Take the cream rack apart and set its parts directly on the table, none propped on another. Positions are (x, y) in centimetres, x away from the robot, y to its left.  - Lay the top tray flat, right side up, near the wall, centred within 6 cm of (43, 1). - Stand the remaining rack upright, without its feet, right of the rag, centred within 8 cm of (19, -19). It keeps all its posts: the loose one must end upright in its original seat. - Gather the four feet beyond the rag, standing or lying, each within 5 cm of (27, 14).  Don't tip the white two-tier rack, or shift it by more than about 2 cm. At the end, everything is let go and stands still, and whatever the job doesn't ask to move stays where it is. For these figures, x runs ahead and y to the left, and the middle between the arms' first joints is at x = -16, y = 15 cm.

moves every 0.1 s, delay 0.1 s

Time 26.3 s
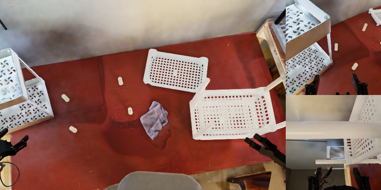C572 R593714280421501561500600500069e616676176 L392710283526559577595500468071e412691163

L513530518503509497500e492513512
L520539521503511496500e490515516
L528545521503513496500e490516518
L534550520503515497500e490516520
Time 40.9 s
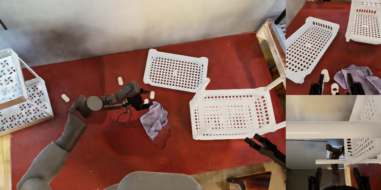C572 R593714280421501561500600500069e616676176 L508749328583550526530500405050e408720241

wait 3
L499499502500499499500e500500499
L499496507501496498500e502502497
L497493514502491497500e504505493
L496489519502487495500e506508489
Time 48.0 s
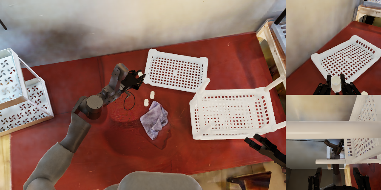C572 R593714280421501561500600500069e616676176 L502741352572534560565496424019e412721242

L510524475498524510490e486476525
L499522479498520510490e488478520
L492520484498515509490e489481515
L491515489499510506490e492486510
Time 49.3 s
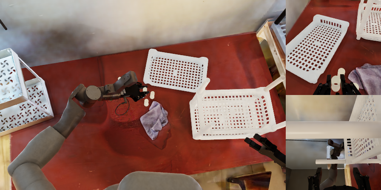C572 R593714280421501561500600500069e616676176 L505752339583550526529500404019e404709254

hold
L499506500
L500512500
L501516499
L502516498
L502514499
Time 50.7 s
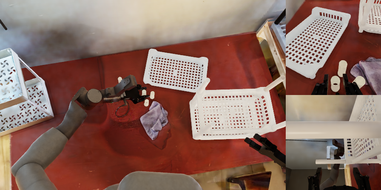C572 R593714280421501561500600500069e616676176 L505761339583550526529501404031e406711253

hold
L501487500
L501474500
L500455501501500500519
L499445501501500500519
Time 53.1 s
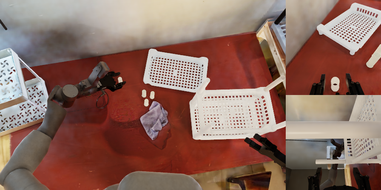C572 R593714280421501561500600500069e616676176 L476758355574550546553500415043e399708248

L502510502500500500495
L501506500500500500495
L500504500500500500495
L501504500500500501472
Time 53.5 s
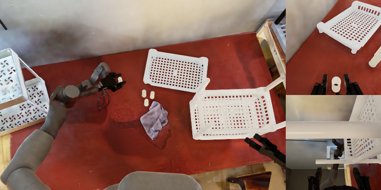C572 R593714280421501561500600500069e616676176 L476761355574549546554500416034e400709249

L501502500500500501474
L501500499500500500484
L501500499500500500489
L501500500500500500489
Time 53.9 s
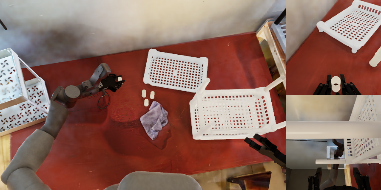C572 R593714280421501561500600500069e616676176 L477762355573550547554500416019e400709249

L500500500500500500489
L500478500
L500455500
L499462503
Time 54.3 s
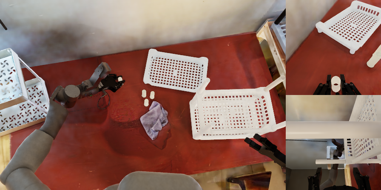C572 R593714280421501561500600500069e616676176 L477757355573551546554499416019e399708249

L499485502
hold
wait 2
L524508473500510500490e503505497
L566520419500530500490e508515491
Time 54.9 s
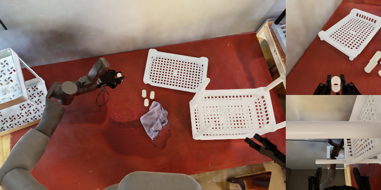C572 R593714280421501561500600500069e616676176 L478751354574550545552500414019e398706248

L575521402499535499490e511518489
L542511443499518499490e507511493
L509501487500503499490
hold
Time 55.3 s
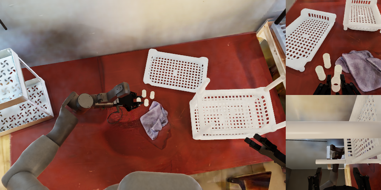C572 R593714280421501561500600500069e616676176 L499757328585550519522500402019e400711246

hold
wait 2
L500506500
L500512500
L500511500
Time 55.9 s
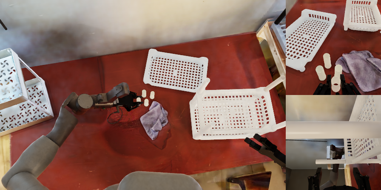C572 R593714280421501561500600500069e616676176 L499758328585549519522500402019e400711245

L501508499
L501508500
L501507500500500500514
L501503500500500500514
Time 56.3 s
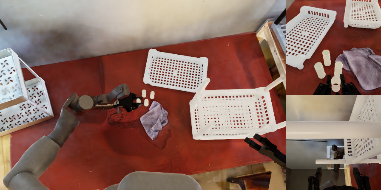C572 R593714280421501561500600500069e616676176 L499761328585549519522500402020e401712245

L502501500500500500511
hold
hold
hold
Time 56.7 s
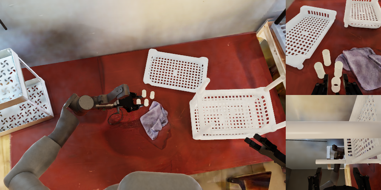C572 R593714280421501561500600500069e616676176 L499761328585549519522500402032e401712245

hold
L500477500
L500454500
L500439502502501500538
L500441501502501500538
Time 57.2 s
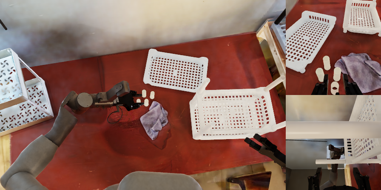C572 R593714280421501561500600500069e616676176 L499751328585550518522499402037e399710246

L500464501502501500526
L499486501501500500508
hold
hold
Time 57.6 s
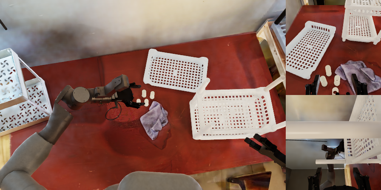C572 R593714280421501561500600500069e616676176 L499739328585550519522500402069e397706247

hold
hold
hold
hold
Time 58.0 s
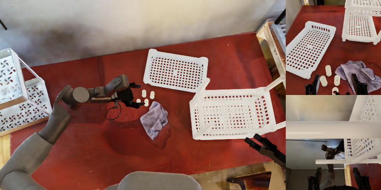C572 R593714280421501561500600500069e616676176 L499739328585550519522500402070e397706247

hold
hold
hold
hold
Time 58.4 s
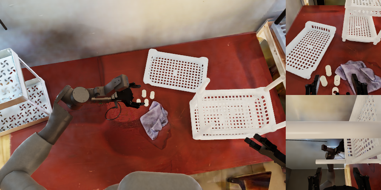C572 R593714280421501561500600500069e616676176 L499739328585550519522500402070e397706247

hold
hold
hold
hold
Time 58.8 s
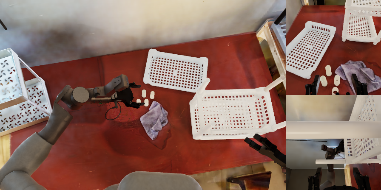C572 R593714280421501561500600500069e616676176 L499739328585550519522500402070e397706247

done
